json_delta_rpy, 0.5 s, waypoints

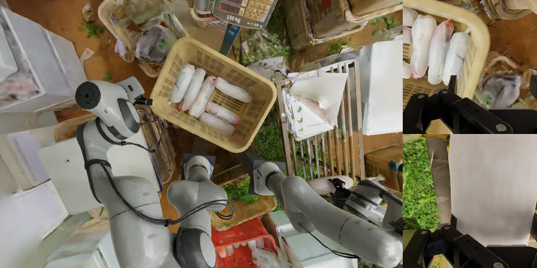R -56 -634 54, -1 7 -100, 98 21 1, 82. L 382 519 287, 0 -1 -100, 11 99 -1, 87. Camera 391 242 1051, -18 -2 -98, 9 -100 0

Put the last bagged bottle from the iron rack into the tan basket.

{"right": {"position": {"x": 2.2, "y": -0.8, "z": 0.9}, "rotation": {"roll": 0.4, "pitch": -0.1, "yaw": -0.1}, "grip": 0.49}, "left": {"rotation": {"roll": 0.0, "pitch": 0.0, "yaw": 0.1}}}
